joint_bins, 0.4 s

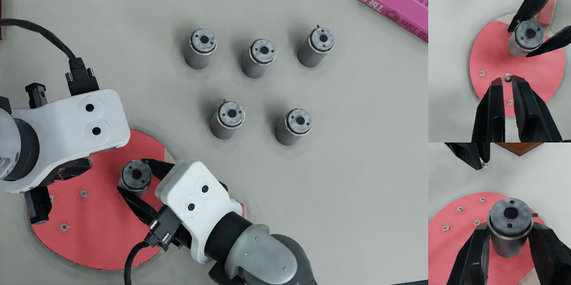R joints -11 -30 10 -36 24 48 24, 277 -42 66, 60 69 -40, 75 -66 -1, 32. L joints -85 45 -56 -8 -58 71 -31, 289 8 105, 11 -48 -87, -97 -23 0, 7. Camera 147 -3 733, 24 -17 -96, -6 -98 16

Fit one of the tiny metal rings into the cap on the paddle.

132 129 132 138 122 114 130 89 133 119 140 118 105 144 159 8
